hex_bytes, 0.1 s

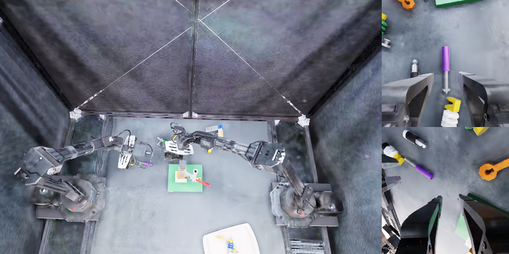R -78 1203 404, -59 79 -16, 79 61 11, 20. L -204 1203 395, 50 87 -8, -19 2 -98, 31. Camera 1256, 2 90 42, 100 -3 0

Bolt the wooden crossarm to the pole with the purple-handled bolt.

800800800800800800A7980080080080080080077A
